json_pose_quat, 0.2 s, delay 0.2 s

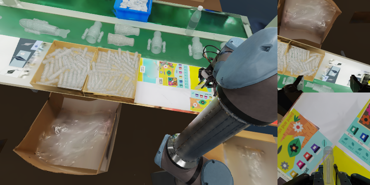R 441 -538 43, -1 0 -100, 95 32 -1, 22. L 377 370 423, 49 1 -87, -2 100 0, 88. Camera 75 2 757, 45 -19 -87, -21 -97 11
{"right": {"position": [0.441, -0.538, 0.043], "rotation": [0.004, -0.584, -0.812, 0.001], "gripper": 0.022}, "left": {"position": [0.377, 0.370, 0.423], "rotation": [0.252, -0.010, 0.968, 0.004], "gripper": 0.088}}

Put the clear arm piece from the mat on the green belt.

{"right": {"position": [0.519, -0.523, 0.115], "rotation": [0.002, -0.584, -0.812, 0.002], "gripper": 0.000}}
